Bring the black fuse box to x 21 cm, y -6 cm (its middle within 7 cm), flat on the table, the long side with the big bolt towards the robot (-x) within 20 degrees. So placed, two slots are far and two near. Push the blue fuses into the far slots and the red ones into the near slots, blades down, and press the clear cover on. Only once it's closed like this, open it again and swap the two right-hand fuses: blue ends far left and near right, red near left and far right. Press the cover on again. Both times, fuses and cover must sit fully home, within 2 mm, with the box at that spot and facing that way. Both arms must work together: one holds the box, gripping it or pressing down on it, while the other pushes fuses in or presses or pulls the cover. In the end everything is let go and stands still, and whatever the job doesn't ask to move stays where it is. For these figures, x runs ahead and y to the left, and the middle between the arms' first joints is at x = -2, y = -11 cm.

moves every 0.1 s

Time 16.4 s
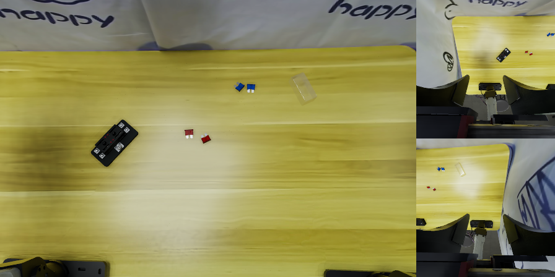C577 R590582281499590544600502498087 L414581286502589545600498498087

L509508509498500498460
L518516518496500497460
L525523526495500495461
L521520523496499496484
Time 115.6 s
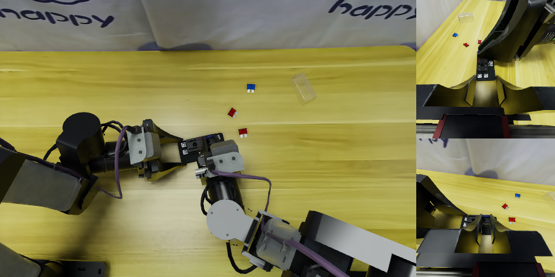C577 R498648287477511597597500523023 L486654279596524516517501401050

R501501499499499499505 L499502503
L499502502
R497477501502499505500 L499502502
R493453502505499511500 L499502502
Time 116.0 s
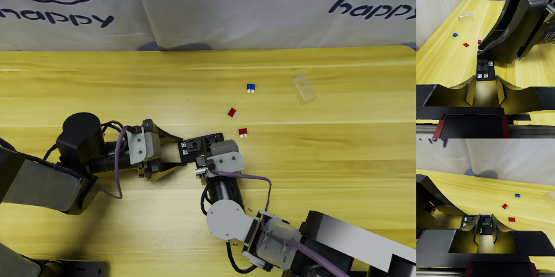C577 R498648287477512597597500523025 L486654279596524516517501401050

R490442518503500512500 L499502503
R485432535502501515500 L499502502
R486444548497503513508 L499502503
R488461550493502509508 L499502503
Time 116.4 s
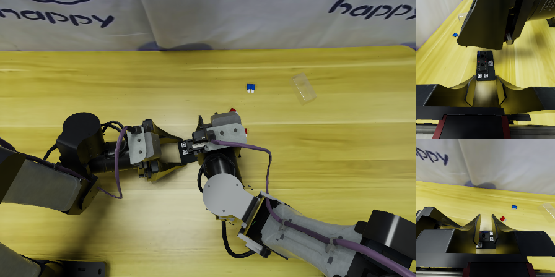C577 R497637297480513597598504520030 L486654279596524516517501401050

R491478546489501504505 L499502503
R492484529491499503500 L499502503
R496482529489500504500 L499502503
R502482532487501505500 L499502503
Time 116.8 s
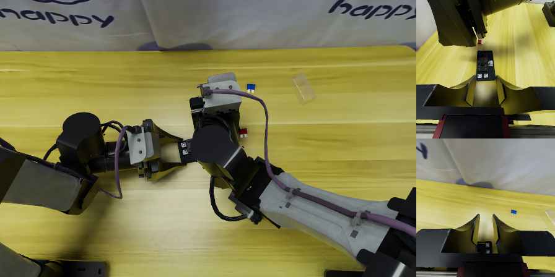C577 R498641307483530594598501518032 L486654279596524516517501401050

R502476533489502506500 L499502503
R511475534488505507500 L499502502
R515480530484505506500 L499502502
R520481527481506506500 L499502503
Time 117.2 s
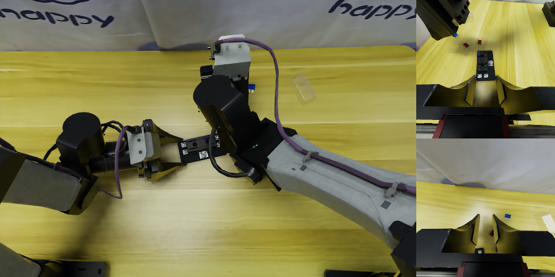C577 R505642317489548587599502512032 L486654279596524516517501401050

R526481526480508506500 L499502503
R529486516479509506500 L499502503
R530491509478509505500 L499502502
R526496503480509505500 L499502502
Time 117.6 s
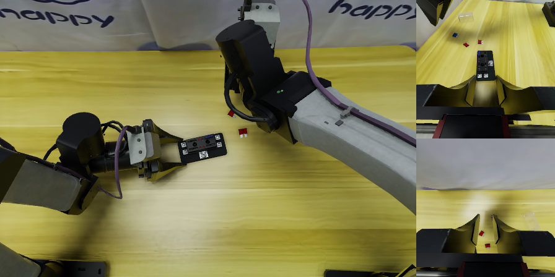C577 R517641323496567574600505500032 L486654279596524516517501401050

R521499501483508504500 L499502503
R512503499487506503500 L499502503
R505504500492504503500 L499502503
R498502504497503503500 L499502503
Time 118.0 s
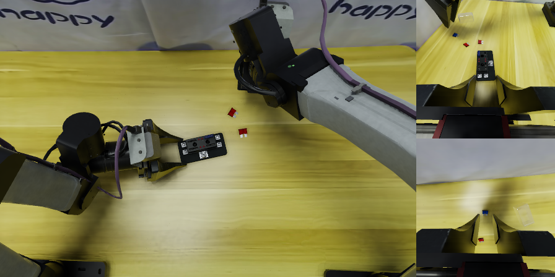C577 R523647319502580560600502494032 L486654279596524516517501401050

R495500508500503503500 L499502503
R494497512503503503500 L499502502
R493494514504502504500 L499502502
R493490516505502504500 L499502502
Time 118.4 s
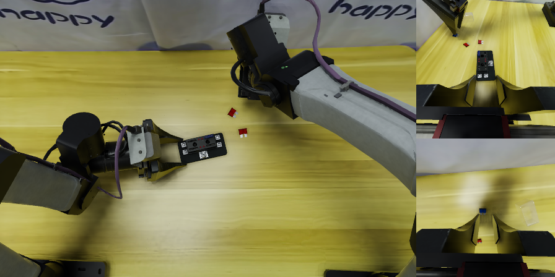C577 R524653317504584554600499494032 L486654279596524516517501401050

R492487517506502505500 L499502503
R492487517506502504500 L499502502
R493488517506502504500 L499502502
R493489517506502504500 L499502502
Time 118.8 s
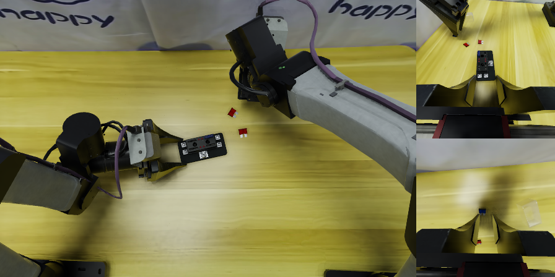C577 R524655316505585553600498494032 L486654279596524516517501401050

R493490517506502504500 L499502503
R493487517507502504500 L499502503
R493487517507502504500 L499502503
R493487517507502505500 L499502502
R493487517507502505500 L499502503
R493487517507502504500 L499502503
R493487517507502504500 L499502503
R493487517507502504500 L499502502
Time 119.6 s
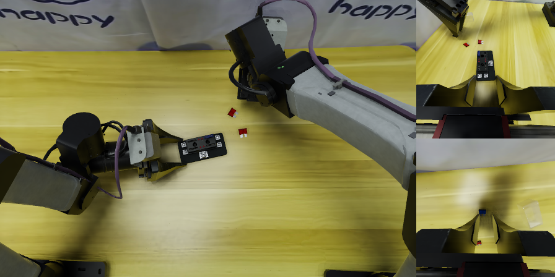C577 R524655317505585553600499493032 L486654279596524516517501401050

R493487516507502504500 L499502502
R495489512505501503500 L499502503
R497493507504501502500 L499502503
R499495503 L499502503
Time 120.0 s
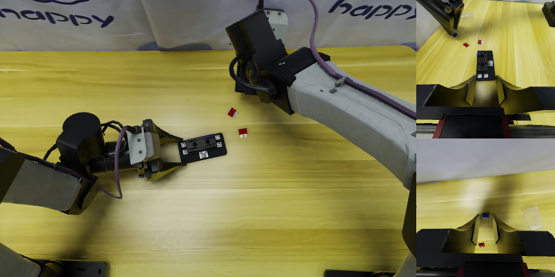C577 R522653321502582557600503492032 L486654279596524516517501401050

R500497501 L499502502
R501498500 L499502502
R501498499 L499502503
R501498499 L499502503
R501498499 L499502503
R501498499 L499502502
R501499499 L499502502
R501499499 L499502502
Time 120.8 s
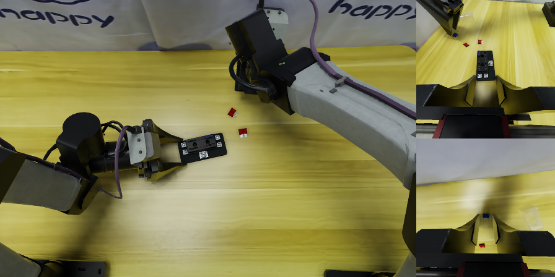C577 R522653321502582558600503492032 L486654279596524516517501401050

L499502503
L499502503
L499502503
L499502503
L499502503
L499502503
R500502500 L499502503
R499504502 L499502502
R499505502 L499502502
R499505502 L499502502
R499505501 L499502503
R499505501 L499502502
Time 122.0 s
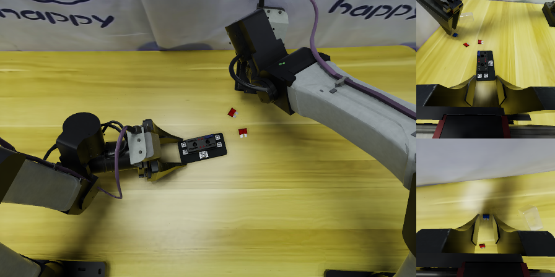C577 R522653321502581558600503492032 L486654279596524516517501401050

R499505501 L499502503
R500505501 L499502503
R500505500 L499502503
R500505500 L499502502
R500505500 L499502503
R500505500 L499502503
R500505500 L499502502
R500503500 L499502502
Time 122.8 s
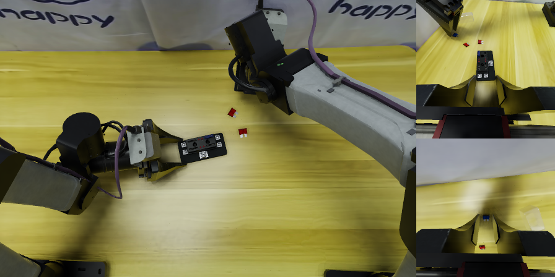C577 R522654321503582558600503492032 L486654279596524516517501401050

L499502502
L499502503
L499502503
L499502502
L499502503
L499502503
L499502503
L499502502
L499502502
L499502503
L499502503
L499502503
L499502503
L499502503
R500500500 L499502502
R500501500499500500500 L499502502
R500503500 L499502503
R501506499498500499500 L499502503
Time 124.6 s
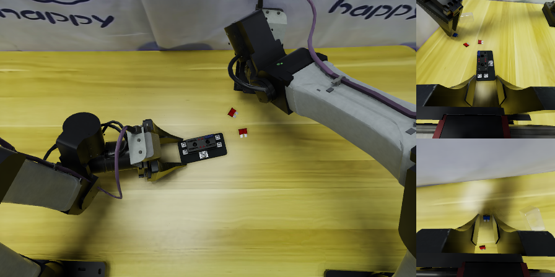C577 R522654322503581558600503492032 L486654279596524516517501401050

R502508497 L499502503
R502509497497500498500 L499502503
R502507497 L499502503
R502505497 L499502503
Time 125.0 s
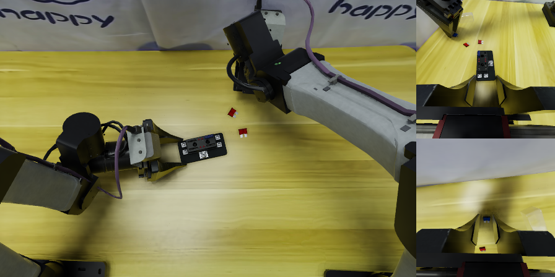C577 R522655322503582557600502492032 L486654279596524516517501401050

R502504496 L499502503
R502504496 L499502502
R502504496 L499502502
R502504496 L499502503
R502503496 L499502503
R503503496 L499502502
R503503496 L499502502
R503503497 L499502503
R502503497 L499502503
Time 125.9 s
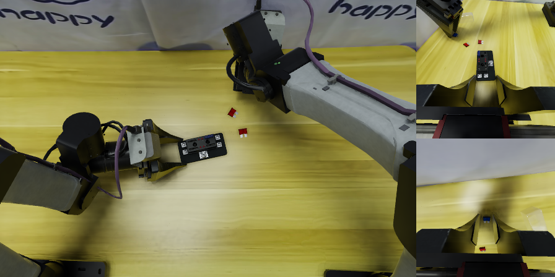C577 R522655322503582557600502492032 L486654279596524516517501401050

R502503497 L499502503
R502503497 L499502503
R501503498 L499502503
R501502498 L499502503
R501502498 L499502503
R501502498 L499502503
R501502498 L499502502
R501502499 L499502502
R502502499 L499502503
R501502499 L499502503
R501502498 L499502503
R501502498 L499502503
R501502499 L499502502
R501502499 L499502502
R501502499500500500475 L499502502
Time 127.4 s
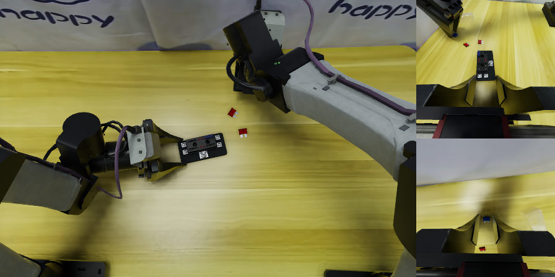C577 R522656322504582557600501491027 L486654279596524516517501401050

R501502498500500500475 L499502503
R498502498499499501485 L499502503
R497502498499499502491 L499502503
R497502498499499502491 L499502503
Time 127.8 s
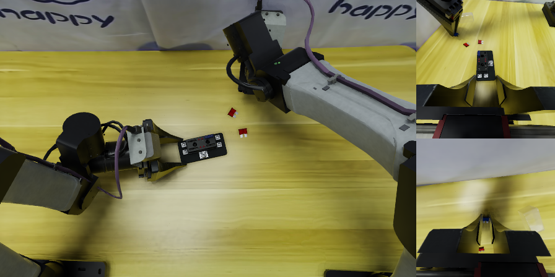C577 R523656322506582557600500491018 L486654279596524516517501401050

R497502499500499502491 L499502503
R497502499 L499502503
R497502498 L499502503
R497502498 L499502502
R497502498 L499502502
R497502499 L499502503
R498502498 L499502503
R498502499 L499502503
R497502498 L499502502
R497496500500499503490 L499502503
R496490501502499504490 L499502503
R496485501503499504490 L499502503
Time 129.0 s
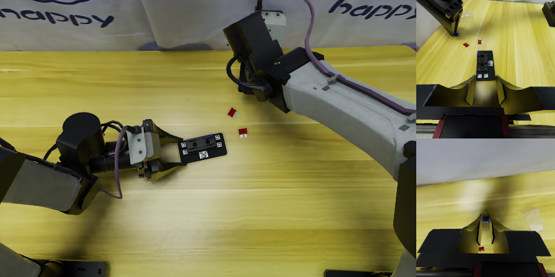C577 R523656322506582557600500491018 L486654279596524516517501401050

R495480500504498505490 L499502503
R496478493504496505490 L499502502
R498475485504494505490 L499502502
R500474480505492506490 L499502503
R501473480506490506490 L499502503
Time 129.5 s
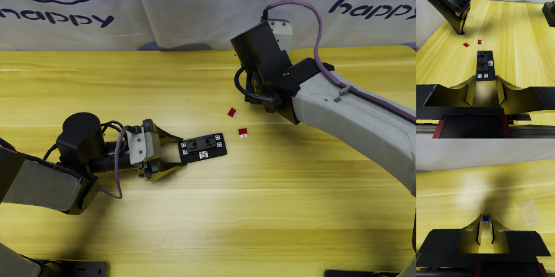C577 R527656314505584555600498493018 L486654279596524516517501401050

R499473481507489507490 L499502503
R497472484508489507490 L499502502
R495472486509489508490 L499502503
R494472487510489508490 L499502503
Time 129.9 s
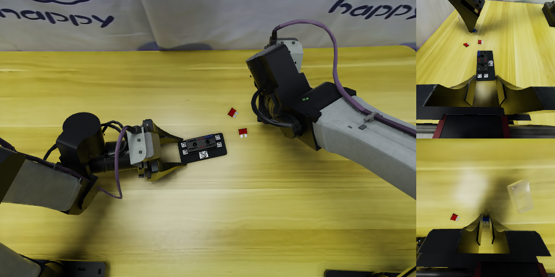C577 R532656304503585552600497500018 L486654279596524516517501401050

R489472496511491509490 L499502503
R487472500511491509490 L499502502
R487475501511491509490 L499502503
R488476501510492509490 L499502502
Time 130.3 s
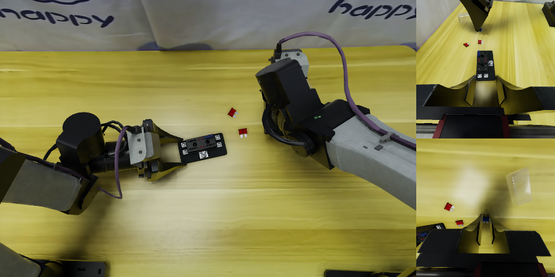C577 R534655299500585553600497505018 L486654279596524516517501401050

R487477503510493509490 L499502502
R486478505509494508490 L499502502
R486481507509495508490 L499502503
R486483507508495507490 L499502503
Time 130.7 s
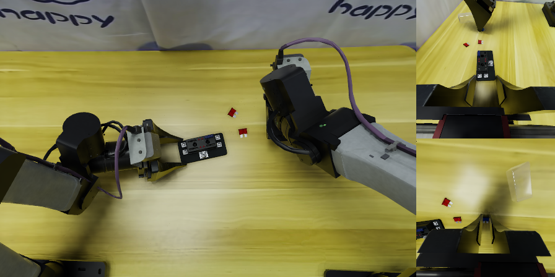C577 R535656297498584554600497508018 L486654279596524516517501401050

R486484507507495507490 L499502503
R486487507506496506490 L499502503
R487490506505496506490 L499502503
R487492505505496506490 L499502502
R487491506505496506490 L499502503
R487491506505496506490 L499502503
R487491506505496506490 L499502503
R487491506505496506490 L499502502
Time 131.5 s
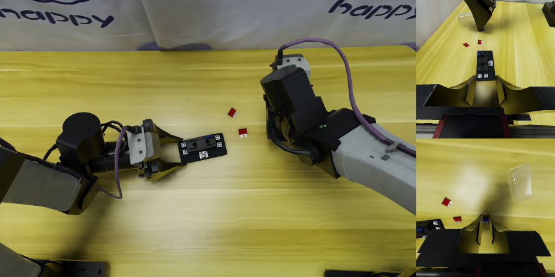C577 R535656297498584554600497509018 L486654279596524516517501401050

R487491506505497506490 L499502502
R488491505504497505490 L499502503
R490492505504498505490 L499502503
R492492505504498504490 L499502503
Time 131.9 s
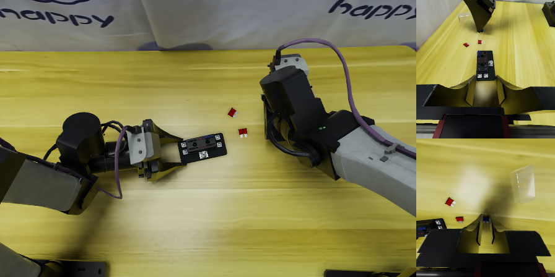C577 R533656298495583555599499510018 L486654279596524516517501401050

R494492505503499503490 L499502503
R495492504503499502490 L499502503
R497492503 L499502502
R498493503 L499502502
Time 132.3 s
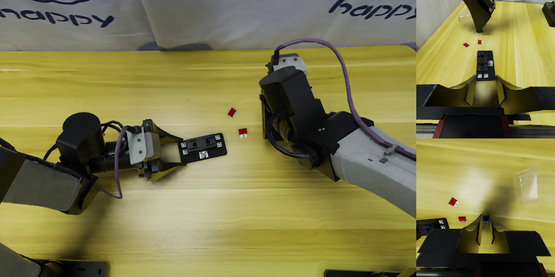C577 R532655298492583556599501512018 L486654279596524516517501401050

R500494503 L499502502
R501496502 L499502503
L499502503
L499502503
L499502503
R501503500499501500490 L499502502
R501505499498501499490 L499502503
R502507498 L499502503
R502509498497501499490 L499502503
R502510498497501498490 L499502503
R502511497497501498490 L499502503
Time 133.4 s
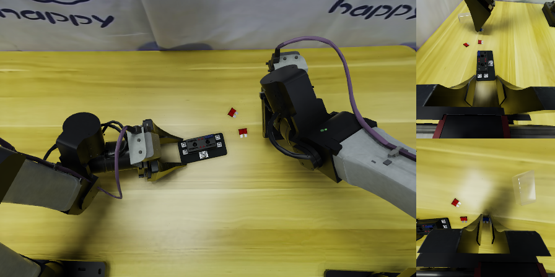C577 R532654298492582557599502512018 L486654279596524516517501401050

R502510498497501499516 L499502503
R502509498497501499516 L499502502
R502509498497501499513 L499502502
R502508498 L499502503
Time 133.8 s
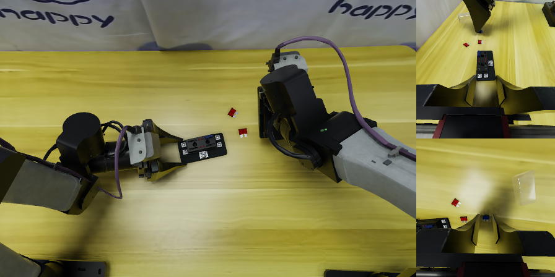C577 R532654298492582557599502512032 L486654279596524516517501401050

R501487502502501502500 L499502503
R499467506506501505500 L499502503
R501469498498499503500 L499502503
R504480488488498499500 L499502503
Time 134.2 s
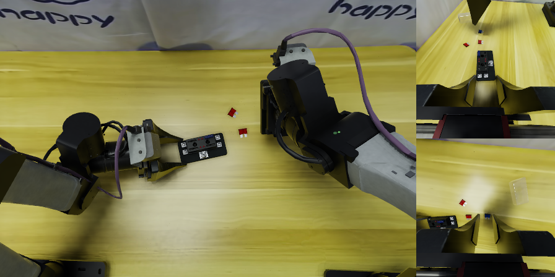C577 R530645299488579560599505513032 L486654279596524516517501401050

R508499478478497494500 L499502503
R513510470472497492500 L499502503
R517515464469497491500 L499502503
R519518459467497490500 L499502502
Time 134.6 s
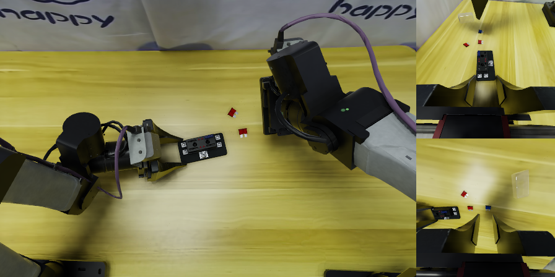C577 R531643294489589545599505516032 L486654279596524516517501401050

R518512460466498490500 L499502503
R516506463466498491500 L499502503
R509501481468500494500 L499502503
R505498496470502495500 L499502502
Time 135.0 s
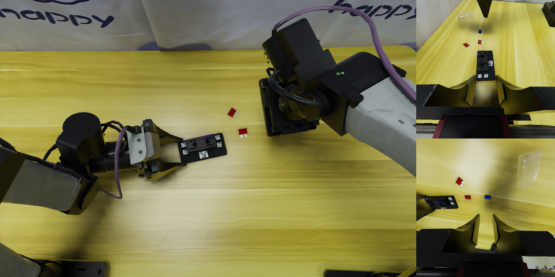C577 R532642291492597523598505517032 L486654279596524516517501401050

R501504511478503497500 L499502503
R501510516484503497500 L499502503
R502514514488503497500 L499502502
R503513507490502497500 L499502502
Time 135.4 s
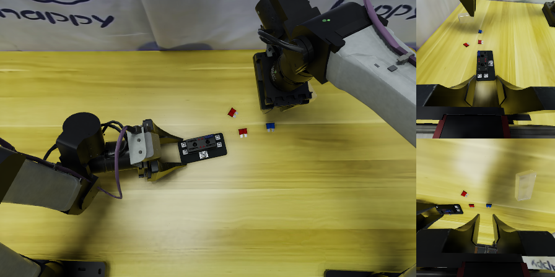C577 R529642301492598516599506514032 L486654279596524516517501401050

R504515502490502497500 L499502502
R506517499490502497500 L499502502
R506522497489502496500 L499502503
R508526493488502496500 L499502503
